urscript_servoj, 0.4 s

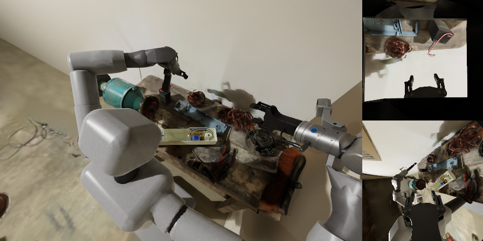R joints -50 102 86 -89 -135 51 -76, 393 -228 398, 33 82 -47, -2 -49 -87, 58. L joints -139 34 132 -86 9 -31 -60, 578 238 227, 57 18 -80, -20 98 8, 71. Camera -1 -209 791, 46 35 -82, 60 -80 0
servoj([-0.8783, 1.7849, 1.5011, -1.5594, -2.3515, 0.8904, -1.3278]) # right
rq_move(51) # right
servoj([-2.4280, 0.5876, 2.3100, -1.5063, 0.1570, -0.5427, -1.0490]) # left
rq_move(3) # left

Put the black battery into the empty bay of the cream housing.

rq_move(50) # right
servoj([-2.4242, 0.6070, 2.3216, -1.4960, 0.0825, -0.4694, -1.0729]) # left
rq_move(1) # left
